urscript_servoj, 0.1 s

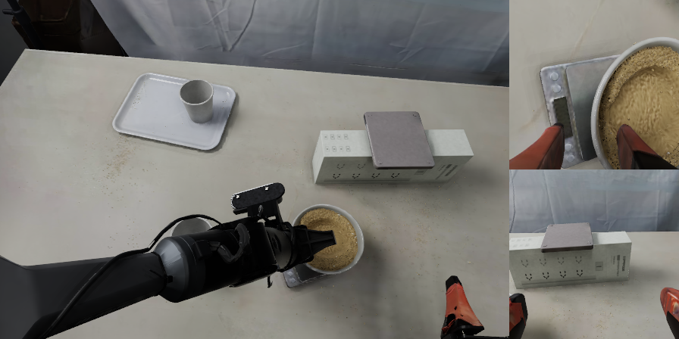R joints 2 0 -1 2 18 -1, 179 -286 199, 98 5 -20, 5 -100 0, 100. L joints -60 103 -61 12 28 -82, 243 -32 82, 33 -28 -90, 20 -91 36, 34. Camera 61 7 642, 50 6 -86, 12 -99 0
servoj([0.0413, -0.0046, -0.0164, 0.0380, 0.3216, -0.0119]) # right
rq_move(0) # right
servoj([-1.0394, 1.8024, -1.0581, 0.2046, 0.4800, -1.4315]) # left
rq_move(169) # left

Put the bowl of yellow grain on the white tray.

servoj([-1.0299, 1.8638, -1.0671, 0.2425, 0.4162, -1.4671]) # left
rq_move(180) # left
